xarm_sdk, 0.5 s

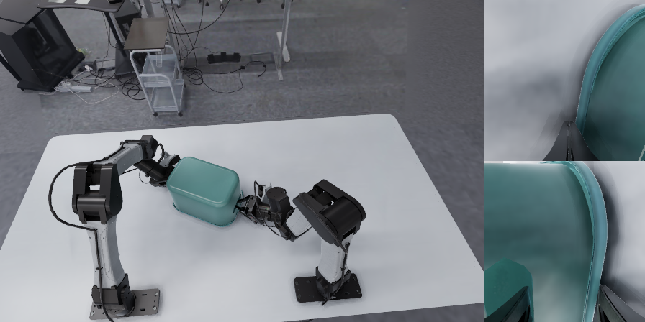R 284 -54 30, 42 81 -41, -11 -40 -91, 48. L 399 184 13, -13 -51 -85, -22 -82 53, 0. Camera -93 -49 889, 56 -3 -83, -7 -100 -1
right.set_servo_cartesian([284.3, -54.1, 30.4, -114.3, -4.3, -25.3])
right.set_gripper_position(412)
left.set_servo_cartesian([399.2, 184.4, 12.7, 148.1, -0.5, -15.0])
left.set_gripper_position(0)

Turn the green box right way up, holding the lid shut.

right.set_servo_cartesian([284.5, -52.4, 27.1, -116.7, -1.4, -20.7])
right.set_gripper_position(418)
left.set_servo_cartesian([385.8, 168.0, 8.9, 142.9, 2.8, -16.0])
